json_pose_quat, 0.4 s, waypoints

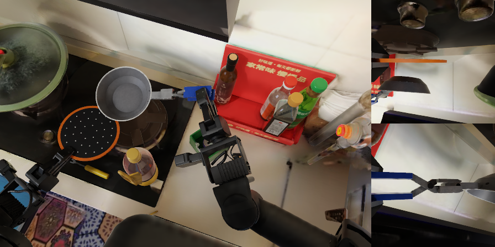R 489 89 240, 82 57 1, -26 35 90, 36. L 245 434 91, 95 -30 -9, 8 -3 100, 5. Camera 148 22 886, 36 13 -93, 34 -94 0
{"right": {"position": [0.489, 0.089, 0.240], "rotation": [0.464, 0.177, 0.679, 0.540], "gripper": 0.036}, "left": {"position": [0.245, 0.434, 0.091], "rotation": [0.544, 0.595, 0.434, 0.401], "gripper": 0.005}}

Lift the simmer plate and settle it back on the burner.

{"right": {"position": [0.497, 0.090, 0.262], "rotation": [0.424, 0.274, 0.699, 0.507], "gripper": 0.000}, "left": {"position": [0.301, 0.371, 0.104], "rotation": [0.548, 0.592, 0.433, 0.402], "gripper": 0.000}}
